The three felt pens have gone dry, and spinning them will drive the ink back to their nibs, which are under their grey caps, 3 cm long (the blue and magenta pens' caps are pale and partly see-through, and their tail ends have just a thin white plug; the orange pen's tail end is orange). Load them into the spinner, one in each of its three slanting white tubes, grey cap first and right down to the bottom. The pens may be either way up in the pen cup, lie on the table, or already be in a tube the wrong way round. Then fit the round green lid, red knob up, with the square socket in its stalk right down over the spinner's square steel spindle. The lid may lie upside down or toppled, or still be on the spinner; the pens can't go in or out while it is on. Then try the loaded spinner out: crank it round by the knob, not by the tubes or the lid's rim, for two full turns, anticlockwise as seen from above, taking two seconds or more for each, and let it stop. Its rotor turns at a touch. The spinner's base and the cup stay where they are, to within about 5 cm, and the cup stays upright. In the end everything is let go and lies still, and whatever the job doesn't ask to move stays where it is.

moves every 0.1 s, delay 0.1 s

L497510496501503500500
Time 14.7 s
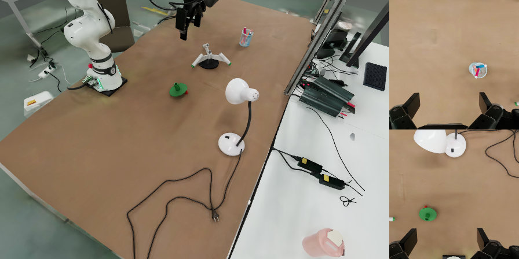C553 R501594422500600506452506413088e406553480 L639595665505599490454493412088e530551720

L493521493502506500500
L487541486505511500488
L482552483506515500488
L480560479506517500483
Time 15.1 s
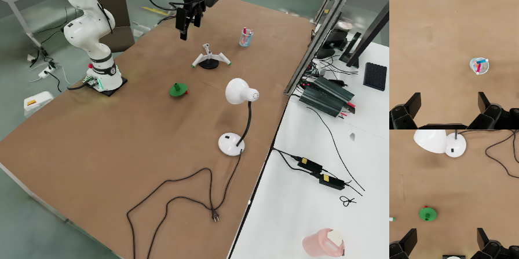C553 R501594422500600506452506413088e406553480 L635607661503600494443497418081e528551719

L482560480506517500492
L482558482506517501484
L482558480506518502491
L482559480506518502485
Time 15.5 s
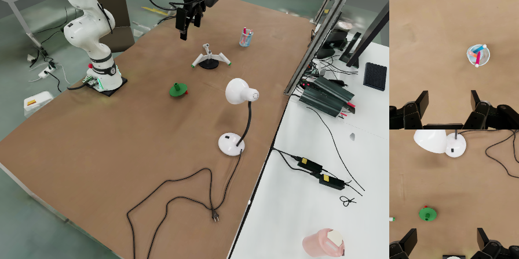C553 R501594422500600506452506413088e406553480 L626632653500600503423502436063e528551717

L482559479506517502492
L482558479505517503485
L483558480505517503491
L485557481505516503486
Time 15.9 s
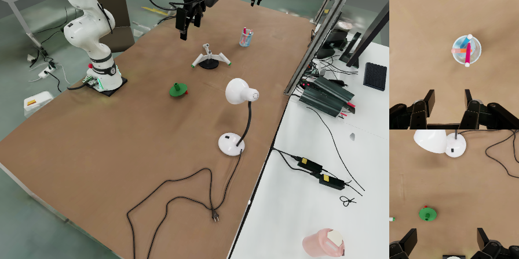C553 R501594422500600506452506413088e406553480 L618658644497599512409503459045e534553711

L484555481505516504493
L489545488503511503492
L495538496501505501500
L500523503
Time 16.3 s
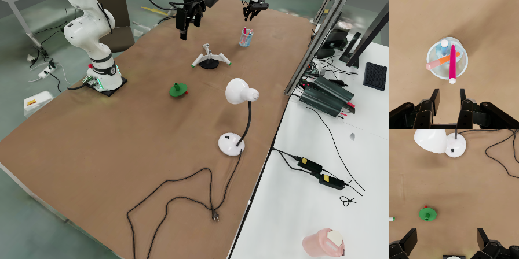C553 R501594422500600506452506413088e406553480 L611680638495598519403500477033e542558704

L499516503
L501506501
hold
hold
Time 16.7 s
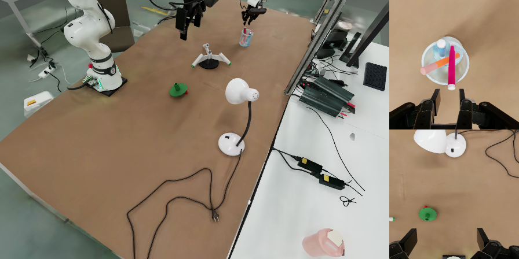C553 R501594422500600506452506413088e406553480 L611685639495598518402500478032e544559703

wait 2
L500508500
L498517501500501500500
L498522501500501500494
L499520502500501500494
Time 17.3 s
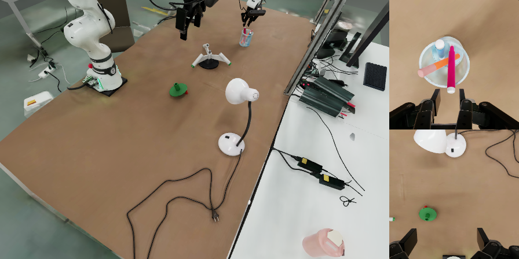C553 R501594422500600506452506413088e406553480 L611689639496598519402500479032e546560702

L500512502
L499510501
L500506500500500499474
L500503500500500499474
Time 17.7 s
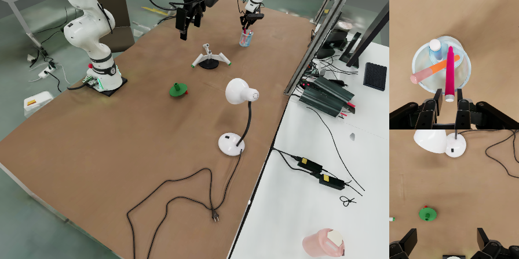C553 R501594422500600506452506413088e406553480 L610695640496598519402500479025e548561701

L500500500500500500477
L500500501500500500486
L500500500500500500488
L500500500500500500488
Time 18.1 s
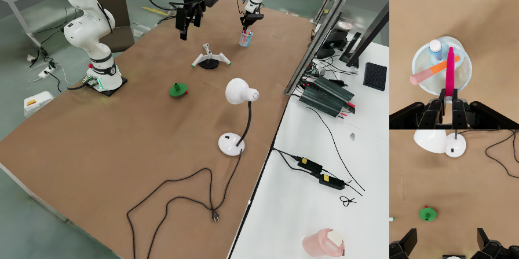C553 R501594422500600506452506413088e406553480 L611695640496598519402500479013e547561701

L500500500500500500488
L499491504
L498482508
L496468513
L495462514
L495449513
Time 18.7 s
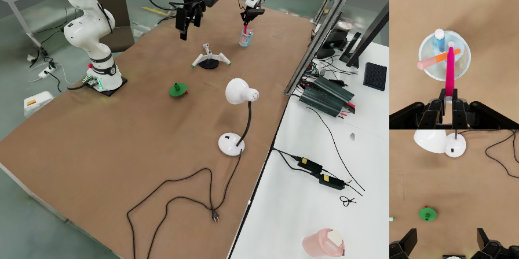C553 R501594422500600506452506413088e406553480 L610686643497598519402501479013e542558705

L495440511
L485445496497505504490
L475458480494511506490
L466489460491516508490
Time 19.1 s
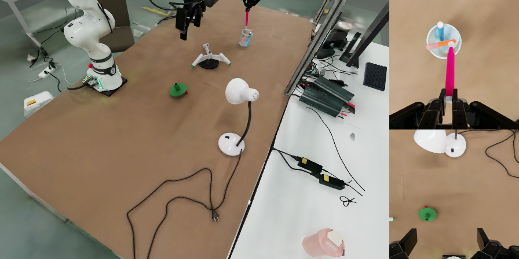C553 R501594422500600506452506413088e406553480 L606663644495599516401498485013e530552711

L463507451490518508490
L461517447488519508490
L463515447487519507490
L463511449487519506490
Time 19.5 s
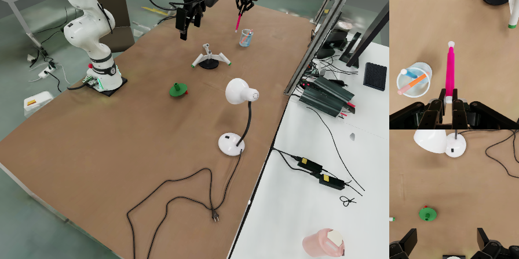C553 R501594422500600506452506413088e406553480 L590665624486599503402486514013e530553709

L463512448487519506490
L462514446486519505490
L464513446486519504490
L463512447485519503490
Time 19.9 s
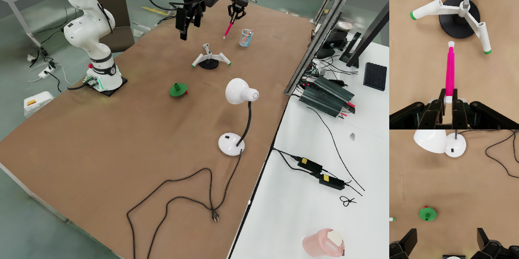C553 R501594422500600506452506413088e406553480 L573670602478597489412485545013e533555703

L462512446485519503490
L464513449485517502490
L466512450485516502490
L473515462490511501490
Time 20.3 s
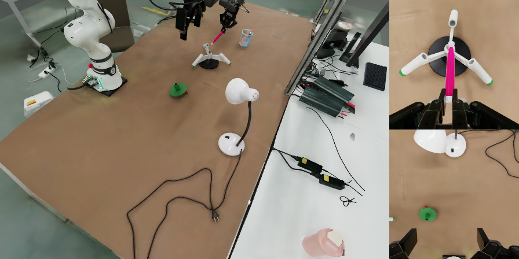C553 R501594422500600506452506413088e406553480 L557675581470592476429495570013e537559696

L479519472494506501490
L488516484498502500490
L493511490
L499503497
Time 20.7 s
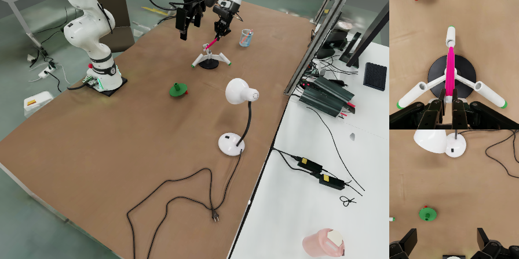C553 R501594422500600506452506413088e406553480 L548682571466590472434499576013e542564689

hold
hold
hold
L498504496
L495509493
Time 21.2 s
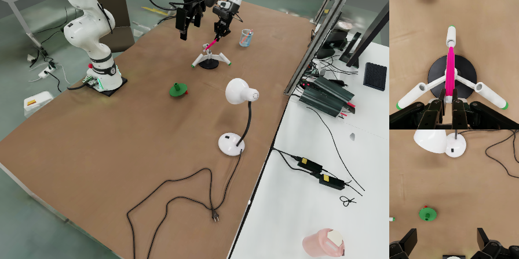C553 R501594422500600506452506413088e406553480 L548683570467590472434499575013e542565688

L494513493
L496513495
L499511497
L498511496
